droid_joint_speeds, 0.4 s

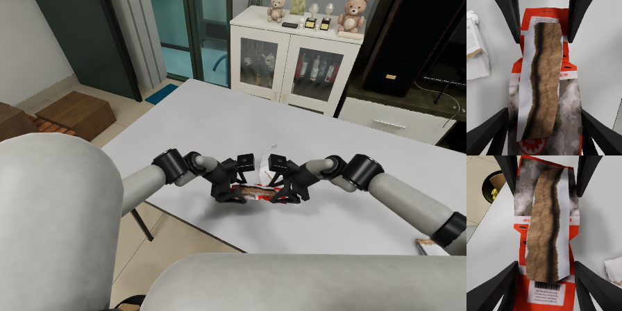R joints -4 48 -29 -121 -5 24 -60, 431 -53 111, 1 67 -75, 100 -2 -1, 50. L joints -11 47 -36 -116 -4 21 -58, 435 35 111, -2 -67 -74, -100 4 0, 62. Torso joints 680. Base. Camera 59 56 667, 68 1 -73, 1 -100 0

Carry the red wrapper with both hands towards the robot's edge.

[0.10, -0.26, -0.11, 0.36, -0.21, -0.19, 0.09, 0.51, 0.11, -0.13, 0.02, 0.41, -0.16, -0.35, -0.03, 0.37, 0.000, 0.000, 0.000, 0.000]
